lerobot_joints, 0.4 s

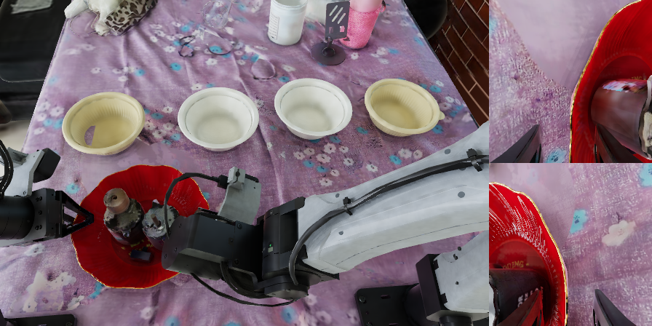R joints 81 94 42 -7 34 87, 146 19 38, 62 34 -71, -9 -87 -49, 37. L joints -3 48 20 -40 28 -8, 167 220 43, 30 -49 -82, -9 -87 49, 37. Camera -82 -6 557, 55 -8 -83, -9 -100 4
{"right_j1.pos": 81.4, "right_j2.pos": 93.8, "right_j3.pos": 41.9, "right_j4.pos": -6.9, "right_j5.pos": 33.7, "right_j6.pos": 86.8, "right_grip.pos": 37, "left_j1.pos": -3.0, "left_j2.pos": 48.1, "left_j3.pos": 20.4, "left_j4.pos": -40.3, "left_j5.pos": 28.2, "left_j6.pos": -8.4, "left_grip.pos": 38}

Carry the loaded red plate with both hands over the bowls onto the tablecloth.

{"right_j1.pos": 80.3, "right_j2.pos": 93.8, "right_j3.pos": 42.0, "right_j4.pos": -6.8, "right_j5.pos": 32.3, "right_j6.pos": 85.5, "right_grip.pos": 36, "left_j1.pos": -4.2, "left_j2.pos": 49.3, "left_j3.pos": 20.0, "left_j4.pos": -39.0, "left_j5.pos": 28.0, "left_j6.pos": -9.9, "left_grip.pos": 37}
